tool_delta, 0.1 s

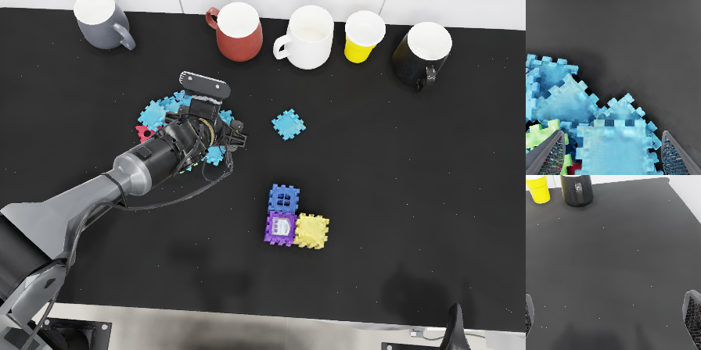R 302 597 -24, 20 44 88, 97 1 -22, 100. L -87 761 327, 13 84 52, 96 3 -29, 65. Camera 798, 0 96 28, 100 0 0

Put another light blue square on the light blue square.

R500500500 L500500500500500500477
